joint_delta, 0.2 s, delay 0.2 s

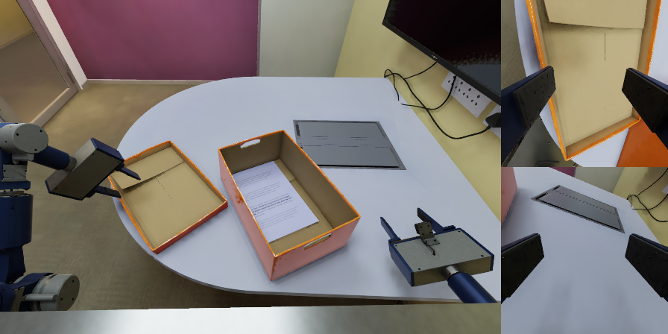R joints -138 70 121 -145 33 34 -15, 444 -407 109, 93 -2 -37, 9 -95 29, 86. L joints -116 -86 91 -107 -23 109 -48, 578 366 106, 36 -30 -88, 50 -74 46, 70. Torso joints 461. Base. Head 0 45. Camera 114 -3 659, 69 -1 -72, -2 -100 0

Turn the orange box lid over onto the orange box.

L450500478593470498488499 B500500499
